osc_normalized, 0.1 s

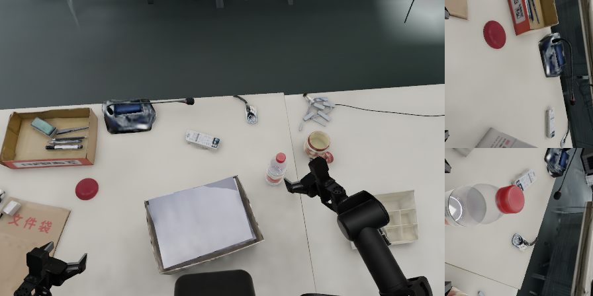R 478 -280 169, 69 45 -57, 55 -84 1, 107. L 249 448 191, 75 -26 -60, -34 -94 -2, 107. Camera 77 -30 1325, 39 0 -92, -4 -100 -2

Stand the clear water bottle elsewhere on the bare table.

[0.000, 0.004, 0.005, 0.010, -0.007, 0.009, -0.99, 0.000, 0.000, 0.000, 0.000, 0.000, 0.000, -1.00]
